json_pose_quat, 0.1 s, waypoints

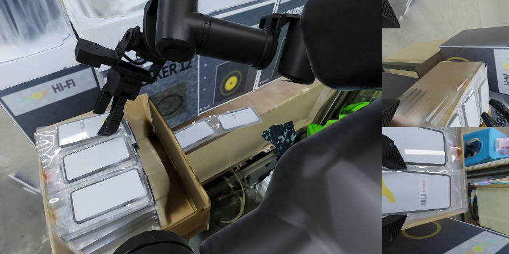R 496 224 285, 9 61 -79, 99 -15 0, 75. L 265 548 254, 71 -42 -57, -49 -87 4, 108. Camera 15 210 778, 55 -29 -78, -50 -87 -2
{"right": {"position": [0.496, 0.224, 0.285], "rotation": [0.215, -0.717, -0.616, -0.247], "gripper": 0.075}, "left": {"position": [0.265, 0.548, 0.254], "rotation": [0.133, 0.859, -0.216, 0.445], "gripper": 0.108}}

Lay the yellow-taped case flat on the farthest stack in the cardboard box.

{"right": {"position": [0.497, 0.225, 0.281], "rotation": [0.215, -0.716, -0.616, -0.246], "gripper": 0.072}}
